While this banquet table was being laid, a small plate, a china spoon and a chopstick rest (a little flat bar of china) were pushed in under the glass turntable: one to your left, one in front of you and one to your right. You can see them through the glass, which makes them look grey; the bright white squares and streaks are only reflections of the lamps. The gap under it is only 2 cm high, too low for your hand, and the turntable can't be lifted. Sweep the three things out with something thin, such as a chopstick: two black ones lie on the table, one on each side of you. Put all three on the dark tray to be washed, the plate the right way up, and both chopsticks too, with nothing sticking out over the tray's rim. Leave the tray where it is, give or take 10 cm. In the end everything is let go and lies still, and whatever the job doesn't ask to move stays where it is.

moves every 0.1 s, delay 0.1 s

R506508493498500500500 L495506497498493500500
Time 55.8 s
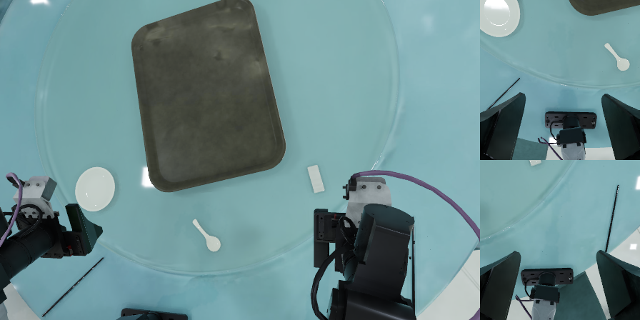C574 R518658241503590543600498496087 L379656245501588548600499499087

R512516486496500500500 L490512494497486500500
R523531473492500501486 L482523489494473499491
R532537463492500501486 L475527485494463500491
R537541456493499500482 L469527482495455500488
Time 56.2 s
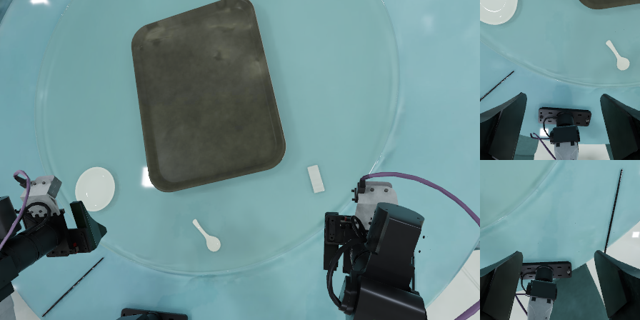C574 R524669234503595531600500493073 L376664242497592539599497515079

R538543456493497500490 L466526482495451500493
R538545458493495500484 L466526482496450500490
R539546459492494500489 L466528482495450499494
R540548460491493500489 L468529481496450498490
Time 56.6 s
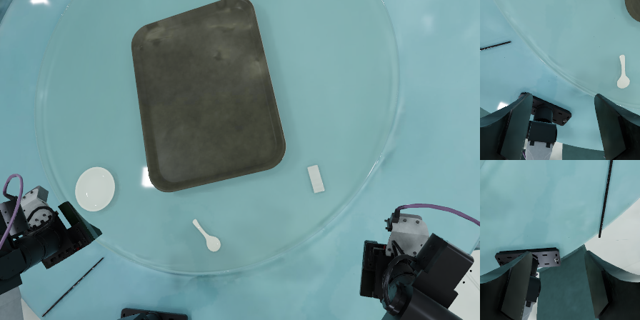C574 R537687218500598517599502489054 L367675236484596525581498558067

R541548459491493499495 L468528481496450498493
R542548461490494499500 L469529482497450497490
R541548461488494499500 L470530482497451496494
R537548467489494499500 L470533482497451495490
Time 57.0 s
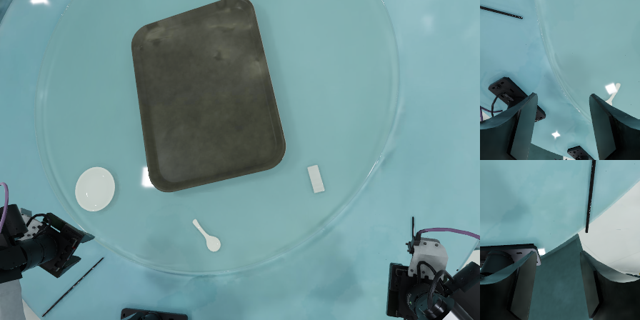C574 R550703206498600508599503489050 L358685230481598511544498590056

R531549471490494498500 L471534482496452493493
R521545481494495498500 L472536483497452492500
R514540490497496498500 L473537483498453491500
R510523496499497497500 L477535484500455491500
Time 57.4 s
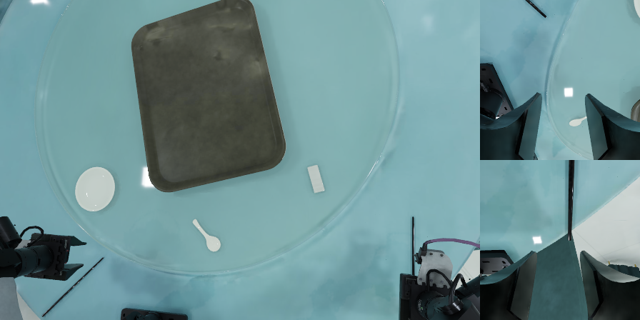C574 R556719199497600501600503492050 L348696224485599500497500600049

R507511498499498498500 L479533487502457491500
R505502497 L483530490503460491500
R501501495 L484529491503462491500
R499500494 L486533492504465492500
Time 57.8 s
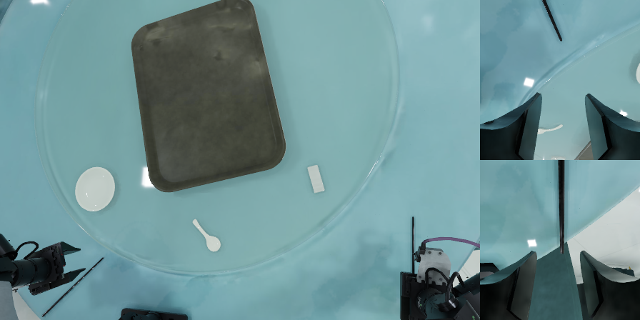C574 R558721200500600502600500494050 L341706218493600497456500590049

R498500493497499501500 L488539492504468492500
R497500493497499502500 L494542496503478494500
R497500493497500502500 L498542500502487496500
R497500493497500502500 L500527503502493497500
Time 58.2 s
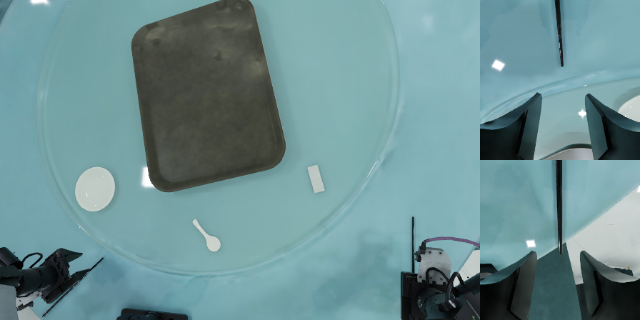C574 R558721200501600503600499494050 L338718215498600497436501577049

R497500493497500502500 L500514503502496498500
R497500493497500502500 L499504502502497499500
R497500493497500502500 L502502499501497498500
R497500493497500502500 L505502497500497496500
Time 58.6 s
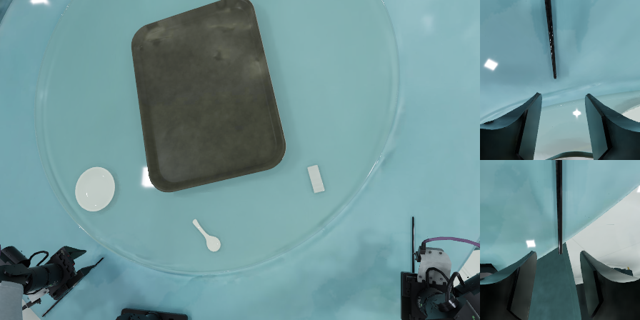C574 R558721200501600502600499494050 L336721217496600500435498576049

R496500493497500502500 L507502496499497496500
R496501494498500502500 L507502496499498495500
R495500496498500502500 L508502496499498495500
R495500496 L507502496499498496500
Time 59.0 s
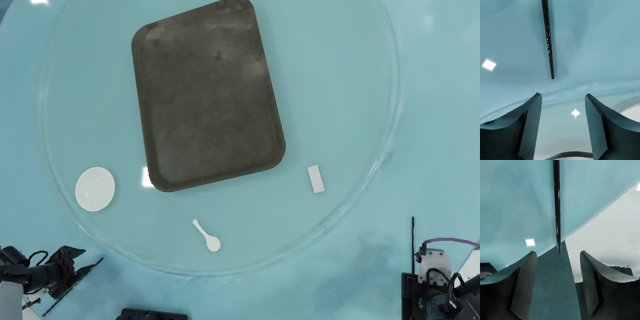C574 R559721199501600501600499494050 L336721217496600500434497575049

R495500497 L507502495499498496500
R495501497498500503500 L507502495499498496500
R495501497498500503500 L508502495498498495500
R495500497 L508502495498498495500
R495499497 L508502495498498495500
R495499497 L508502495499498495500
R495499497 L508502495499498495500
R495499497 L507502495498498496500
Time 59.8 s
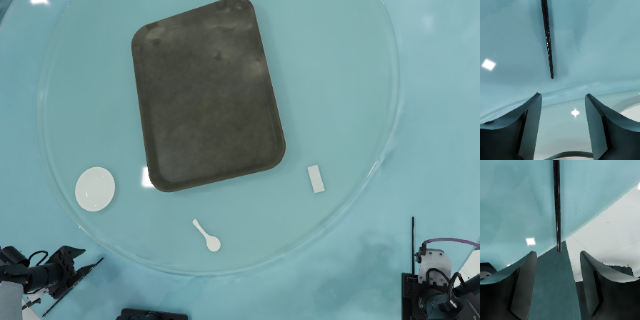C574 R559722199501600501600499494049 L336721217496600501434497575049

R495499497 L507502495498498496500
R495499497 L507502495498498496500
R495499497 L508502495498499496500
R496499498 L508502495498499496500
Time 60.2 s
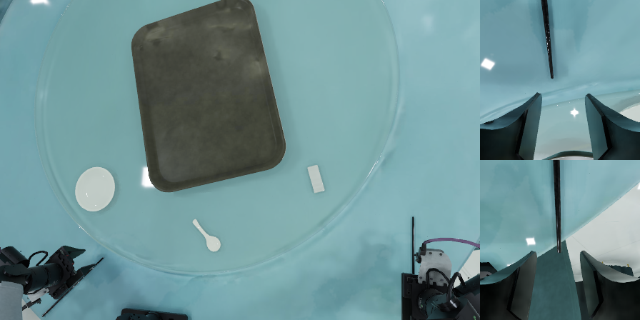C574 R558722199501600501600499494049 L336721217496600501434497575049

R496499498 L508502495498499496500
R498499499 L507502495498499496500
L508502495498499496500
L508502495498499496500
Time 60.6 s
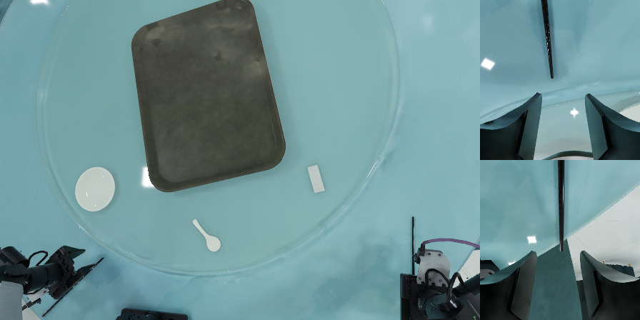C574 R558721198499600500600501494049 L336721217496600501434497575049

L507502495498499496500
R501501501500499500500 L508504493498499496500
R502503503 L508507491498498496500
R504505504 L509508489498498496500
R504507504501498499500 L507509489499498496500
R505508505 L505509491499499497500
R506507505502498498500 L504508494
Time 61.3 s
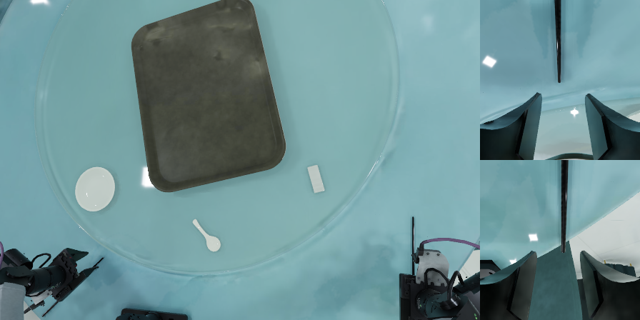C574 R557723198497600498600503494049 L338723215499600499432500573049

R506510505502499498500 L504509496
R506511505502499498500 L504510496
R506511505502499497500 L504511496
R506511506502499497500 L505511496
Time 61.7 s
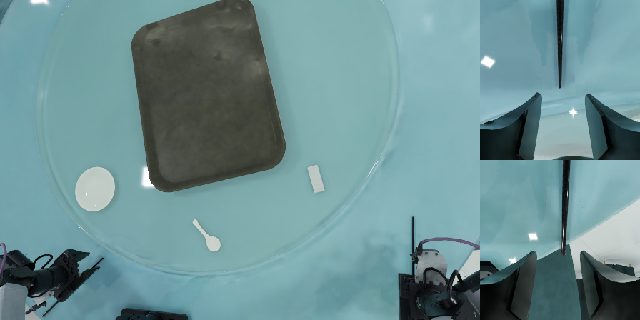C574 R557725198496600498600504495049 L338726215498600499432499573049

R506512506502499497500 L504511496
R507511506502499497500 L504511496
R506512506502499496500 L504511496
R507511506502499496500 L504512496
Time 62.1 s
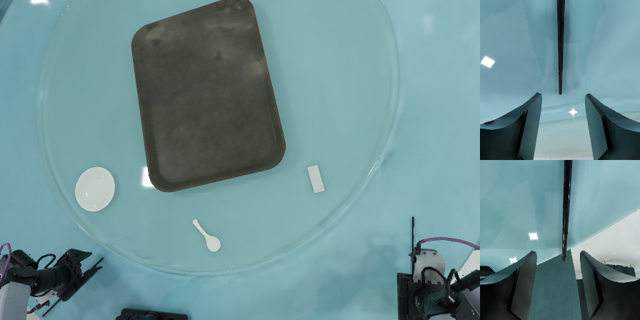C574 R557727198496600498600504495049 L338728215498600499432499573049

R507511506502499496500 L504511496
R507511506502500496500 L504511496
R507512506503500497500 L504511497
R506511505502500497500 L505510496
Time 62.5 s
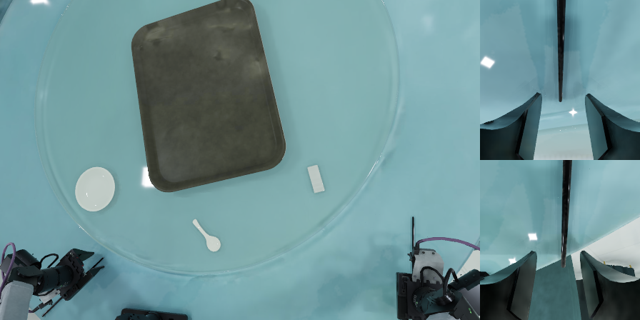C574 R557730198496600498600503495049 L337731215498600500432499573049

R506512506502499497500 L505511496
R506512506503499497500 L505511496
R506512506503499497500 L505512496
R500500500500500500500 L500500500500500500500
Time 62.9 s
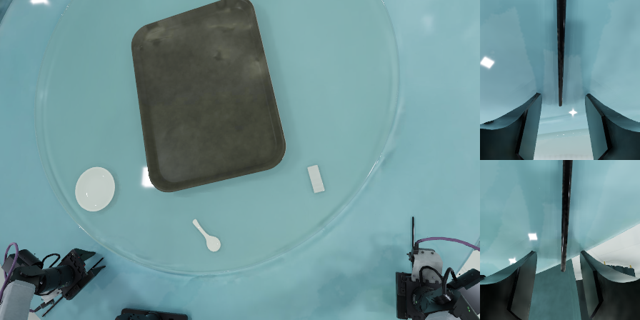C574 R557730198496600497600504495049 L338732215498600500432499573049

R500500500
R501499501 L500499500
R501499502 L500498500
R501499502 L500498500
R501499501 L499497500
R501499501 L499496500
R501499501 L499495500
R501499502 L499494499
R501499501 L499494499
R501498501500500499460 L499494499501500500460
R501498501500500499460 L499493500501500500460
R501498502501500499468 L499493499500500500467
R501498502501500499492 L499494499500500500491
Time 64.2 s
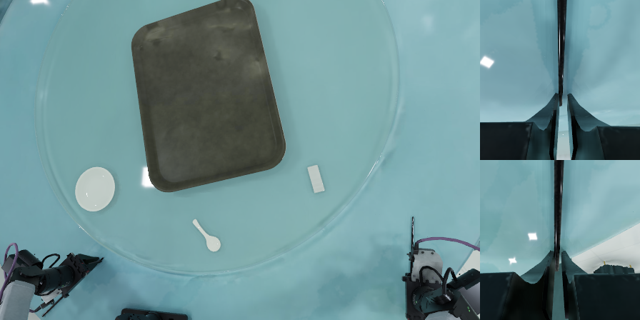C574 R557730198496600497600503495007 L338732215498600500432499573006

R501487502 L499481499
R501476502 L499469499
R500461503501495499500 L501454495501506500500
R500450505502490497497 L504444489500511500498
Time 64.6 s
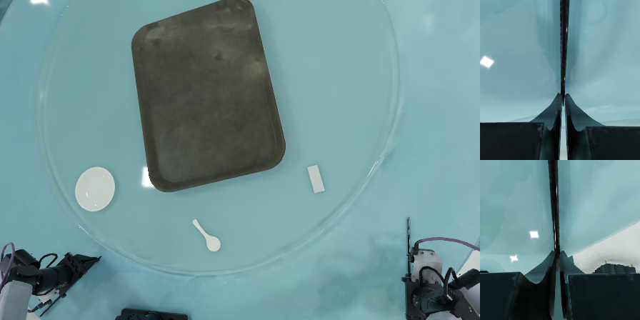C574 R557727198495600496600505495005 L336727216497600501432497573003

R494458508501478497497 L510456476499524498498
R487473508500467498497 L515473466498535496498
R482487509499460499497 L519488459496543495498
R482494508499457499497 L519492458497548495498
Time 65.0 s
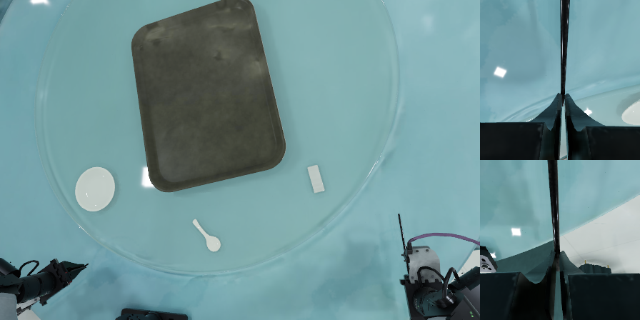C574 R556718200498600497599502516005 L335718210495600502447496585003

R484496506499460498497 L519493459498551496498
R488496507499462498497 L520494459498552496498
R490496508500464497497 L520495459498553496498
R490496508500464497497 L519495460499553496498
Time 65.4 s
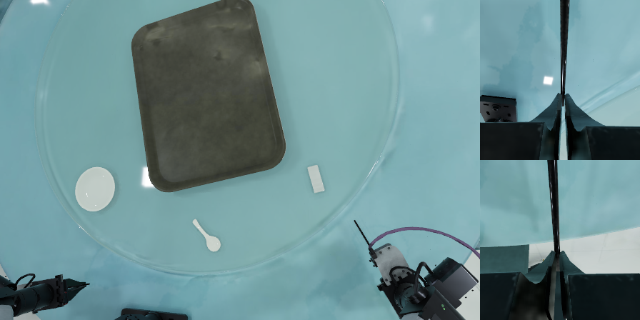C574 R550718202500600495583503556005 L337717198497600501494499600003

R489497508501465497497 L518495459499553496498
R490498509501465497497 L518495460499553496498
R493507507501472497497 L518496461499553496498
R496515507502478497497 L517496461499553496498
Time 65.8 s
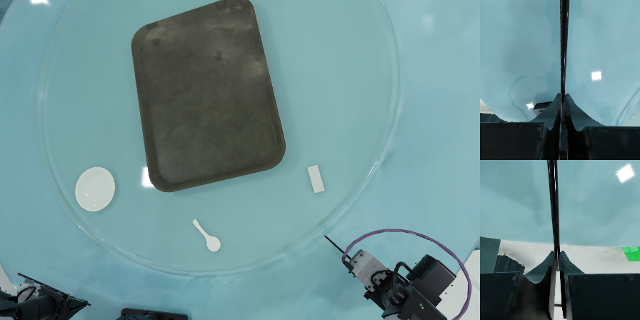C574 R546718203502600494561504579005 L340717187498600501540500592003

R500521507503486497497 L517496461499553496498
R505522511505491495497 L516496461498553497498
R509521514506494495497 L516496464498551497498
R509523514505496495497 L515496466498549496498
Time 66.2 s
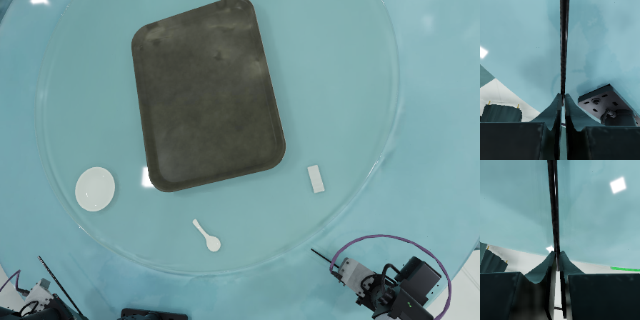C574 R544725201501600493553505585005 L342717177498600501577501564003

R508517513505497495497 L514497468498546496498
R507509512505498495497 L514499470497544496498
R508502512505498495497 L514507476497537496498
R507501511504498496497 L513514482498531496498
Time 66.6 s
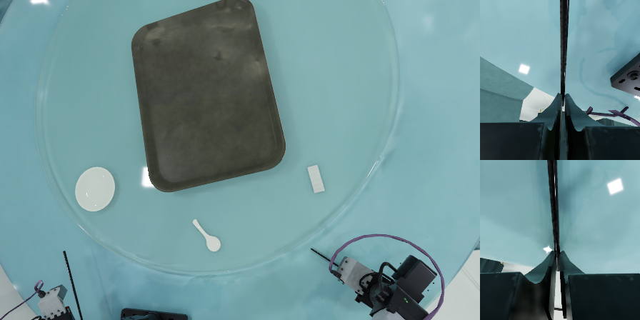C574 R545729202502600494552504585005 L345717168498600500595502531003

R505501510504498496497 L510521488498521496498
R505501509503498497497 L503523492499514499498
R504501509503498497497 L498523496499509501498
R504501508503498497497 L498524496499505501498
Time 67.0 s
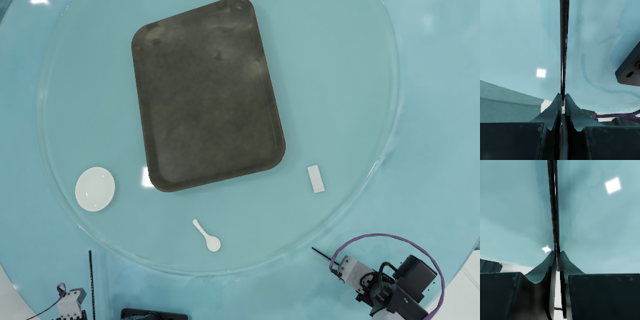C574 R545729202502600495552504585005 L348725166501600500599499516003

R504501508503498497497 L498517497499504501498
R504501508503498497497 L498509497499503501498
R504501508503498497497 L498502497
R504501508503498497497 L501501497
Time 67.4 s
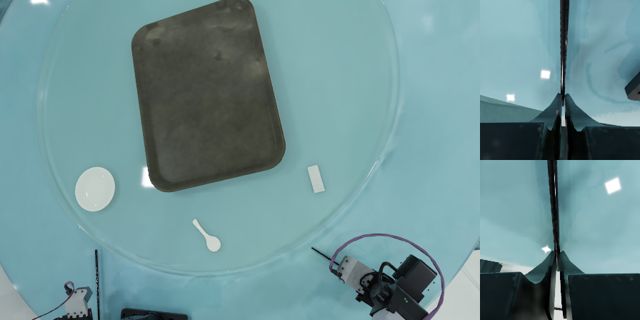C574 R545729203503600495552503586005 L346729166499600500599501514003

R503501507503499497497 L504501497
R502500504 L505501497
R502500502 L505501497
R502499502 L505501497
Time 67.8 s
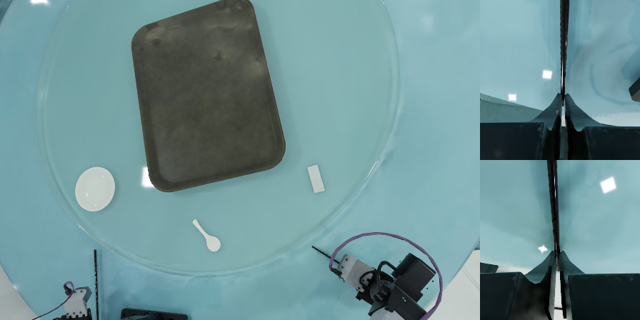C574 R546730204504600496551501586005 L346729166499600500599501514003

R501499502 L505501497
R501499502 L505501497499501498498
R501499502 L505501497499501498498
L505501497
L505501498
L505501498499501498498
L505501498
L505501498
L505501498
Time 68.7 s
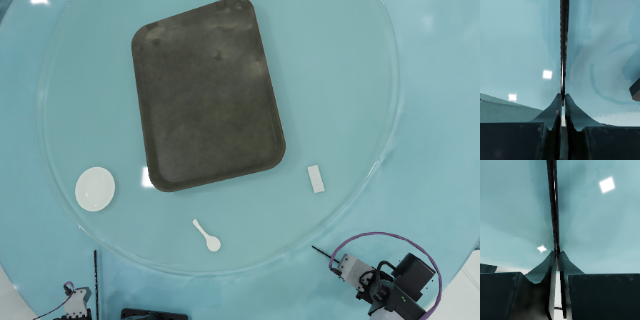C574 R546730204504600497550500586005 L346729166499600500599501514003

L505500498
L504500498
L504500498
L503499498
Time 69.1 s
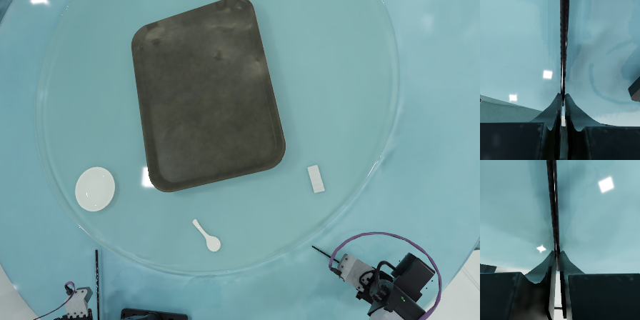C574 R546730204505600498550500587005 L346729166499600500599501513003

L503499498
L503499498
L503499498
L503499498
R492500508500503501497 L498499509499504499498
R485500517500505501497 L493499520499508499498
R477500527500508501497 L487499532499511499498
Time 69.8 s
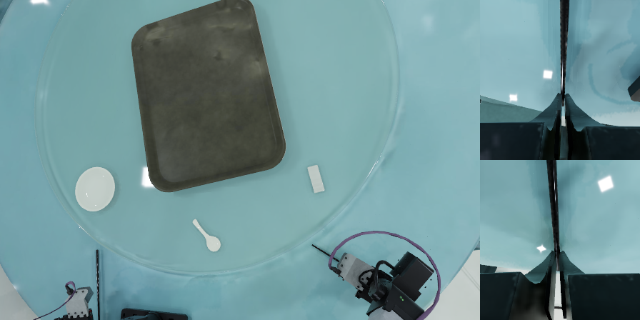C574 R544729206506600498550499586005 L346729168500600500600500508003

R475500531499511501497 L481497539500511500498
R481500526499512501497 L478494532501507502498
R480500526499514501497 L476493535502507504498
R478500527498515501497 L477494538504508504498
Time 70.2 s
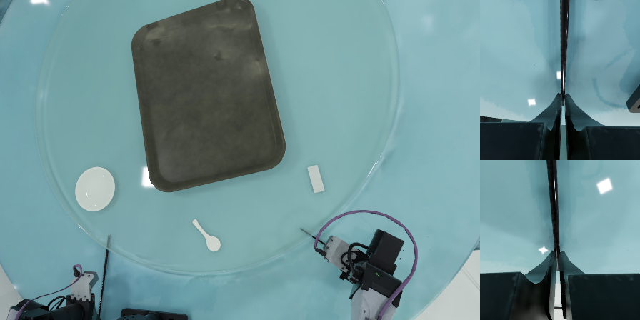C574 R536729215506600498556498583005 L343730178504600499600496494003

R480500525498513501497 L480495537504508503498
R479500525498514502497 L479495540504508503498
R477500524497515502497 L480495544505509502498
R478501522497512502497 L482496541505508502498
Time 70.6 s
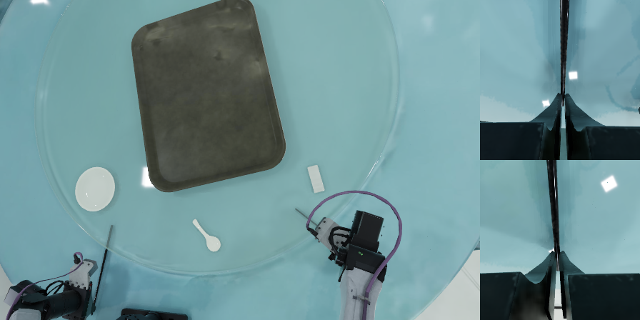C574 R529729226506600500563496577005 L338729188503600499598497480003

R477501519496512502497 L483496544505509502498
R478502516495512502497 L484496547505510501498
R482502514495510502497 L486496544505509501498
R483502512495509502497 L487496546505510501498
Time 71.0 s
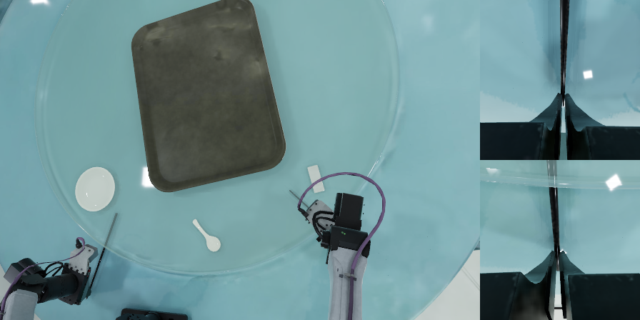C574 R522729234506600500569496572005 L334729199502600499594498467003

R484502509494509501497 L489496548504511500498
R486502507494507501497 L491497544504510500498
R486502509493508501497 L492497546504511499498
R487502508492510500497 L494497546503512499498
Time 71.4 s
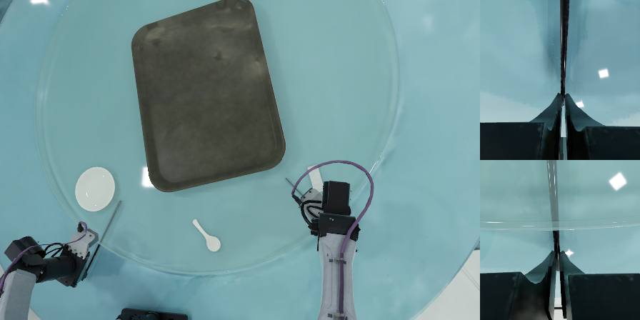C574 R519729238506600499573496568005 L331729209501600500591499458003

R489502505493509500497 L496497540503510499498
R493503499493511500497 L499497536503510498498
R498502492492514500497 L501497531502510497498
R500502493491516500497 L500497528502505497498
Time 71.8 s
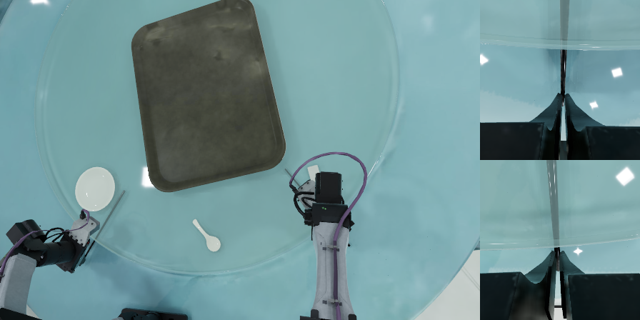C574 R515729242506600498579496561005 L328729219499600501586501449003

R501503493491518499497 L503497525502500497498
R503503494492519500497 L505498515501492497498
R505503495492519500497 L506498510501487496498
R508502496493520500497 L506499508501483496498
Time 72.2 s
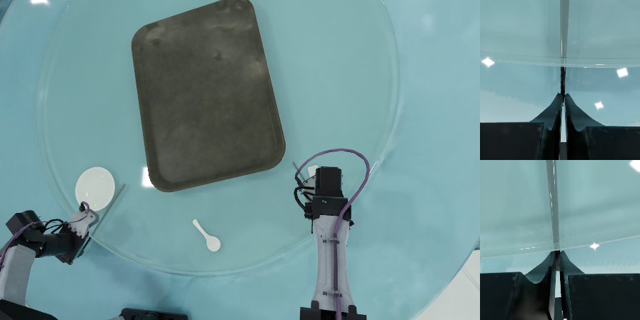C574 R515729243506600494588497547005 L326729224499600501586502449003

R509502497493521501497 L506498508501482496498
R508503496493522501497 L502498511502482497498
R507503497493523502497 L495496515503482498498
R506503496493524502497 L490496519503482499498
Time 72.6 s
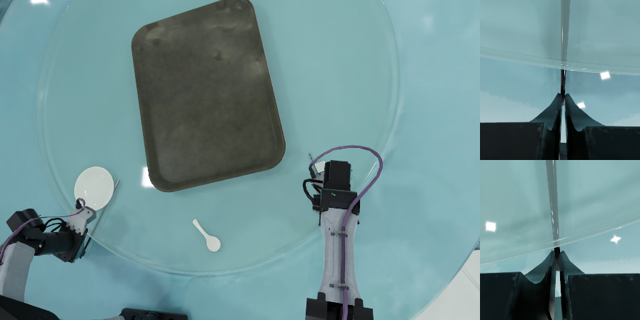C574 R517728244506600493596497529005 L327729225501600500592499461003

R505503496493524503497 L489496520503482499498
R504504495493525503497 L489497518503482499498
R503504495493525504497 L490497516503482498498
R502504495493526504497 L490497514503481498498
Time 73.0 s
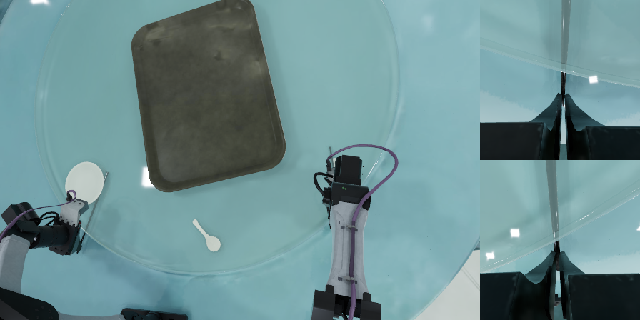C574 R520728246505599491600496507005 L323729229500600500596500473003

R501504496493527505497 L489497514503480498498
R501504496493527505497 L490497514503479498498
R500504496493527505497 L491497514503478498498
R500503495494528505497 L492497513503478498498
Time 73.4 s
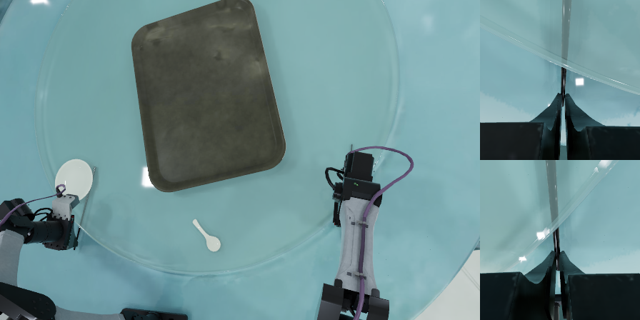C574 R522728247502600490598497483005 L319729231499600501599501489003

R500503495494528505497 L493497513502477498498
R501503494494524505497 L492497513502477499498
R501504494493520505497 L492497513502477499498
R505504490493514505497 L493497512502476499498
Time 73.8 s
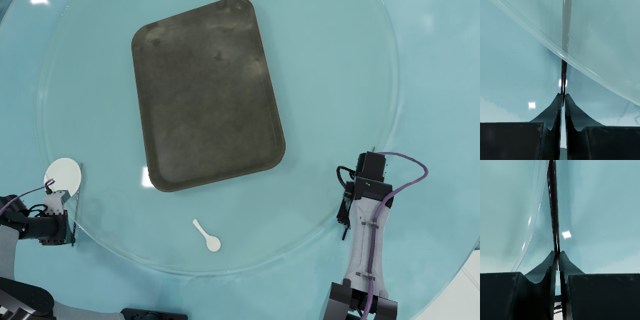C574 R523728248499600490592497461005 L316729234499600501600501506003

R510503487493511506497 L492497511502476499498
R517502482494508506497 L492498511502475499498
R521501479494505505497 L492498511502475499498
R513502482494502505497 L492498510502475499498
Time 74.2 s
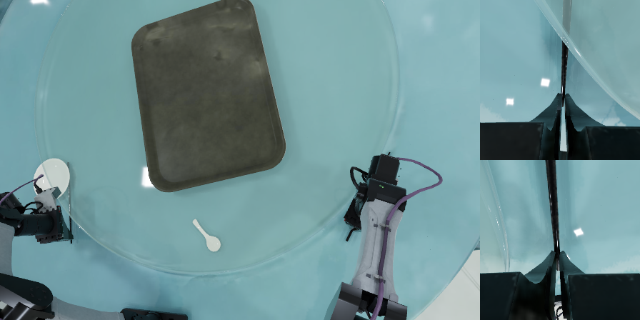C574 R529728246497599490587498451005 L314729236499600501597501525003

R504502486494499505497 L492498510502476499498
R498502488494498505497 L488498506502479499498
R497502489494498505497 L485498503502482499498
R497502489494498505497 L481498498502487499498
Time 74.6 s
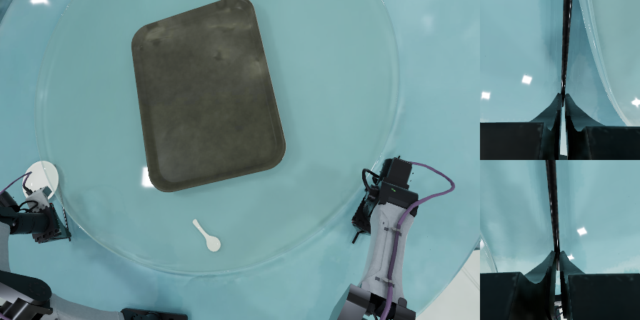C574 R530728245496599490587498450005 L311729237499600501591501541003

R497502489494498505497 L480498496502490499498
R497502489494498505497 L482498496502493499498
R497502489494498505497 L487498499502495499498
R497502490494499505497 L489498501502497499498
